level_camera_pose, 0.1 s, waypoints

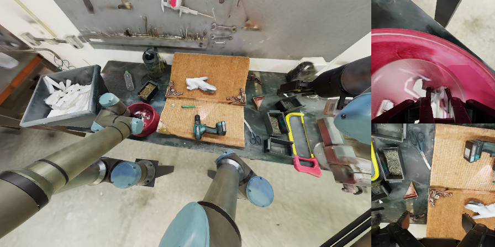R 391 349 265, 4 89 46, -100 -1 10, 88. L -400 714 287, -2 100 -3, -88 -3 -48, 24. Camera 758, -4 93 38, 100 5 0
R598587316504589546400499510088 L400678322498600497412497452024

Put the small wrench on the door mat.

L400679321498600496412497452000
